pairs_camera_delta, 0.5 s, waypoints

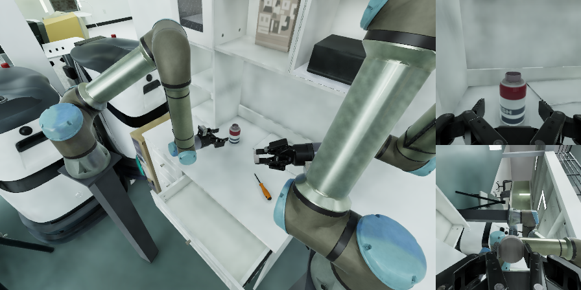R 144 39 728, -99 4 15, -14 -72 -68, 43. L 31 -59 1178, 79 -25 55, 58 57 -58, 87. Camera 870, 0 -72 -70

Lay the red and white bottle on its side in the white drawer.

R: position x=+0 y=+0 z=+0 rotation rx=-0.1 ry=-0.1 rz=+0.0 grip=-41 | L: position x=+41 y=+6 z=+36 rotation rx=+0.0 ry=-0.1 rz=+0.1 grip=+1
